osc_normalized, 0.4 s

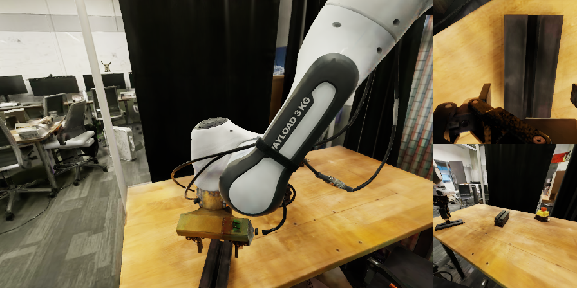R 435 270 39, 1 -1 -100, 69 72 0, 85. Camera 94 485 488, 78 -51 -35, -56 -83 -4

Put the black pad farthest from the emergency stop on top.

[0.000, -0.001, -0.061, 0.000, 0.000, 0.000, -1.00]
